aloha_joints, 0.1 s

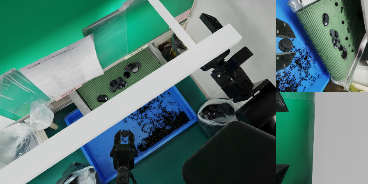R joints 24 -6 -3 -161 -5 32 0, 438 -223 609, 99 6 14, 5 -100 5, 103. L joints 31 34 -19 -131 13 31 3, 315 92 207, 68 -43 -60, -55 -84 -2, 31. Camera 172 120 1214, 25 -17 -95, -56 -83 0
[0.538, 0.587, -0.340, -2.290, 0.225, 0.536, 0.045, 0.31, 0.416, -0.099, -0.054, -2.802, -0.080, 0.561, 0.008, 1.00]

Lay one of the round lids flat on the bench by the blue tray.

[0.757, 0.562, -0.370, -2.244, 0.155, 0.341, 0.165, 0.24, 0.416, -0.099, -0.054, -2.802, -0.080, 0.561, 0.008, 1.00]
